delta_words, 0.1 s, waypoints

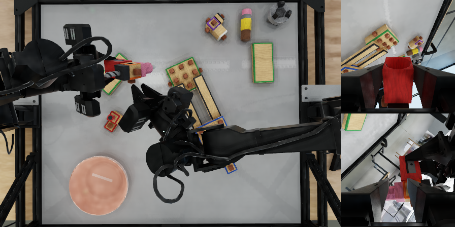R -74 504 61, -61 29 74, -59 -78 -18, 27. L -140 507 111, 63 72 28, 1 -37 93, 38. Camera 716, -1 100 1, 100 1 0

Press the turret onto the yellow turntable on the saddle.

R left 2 tipaway 0 open 1 L left 4 down 18 near 6 tipnear 10 ccw 7 tipright 1 close 38
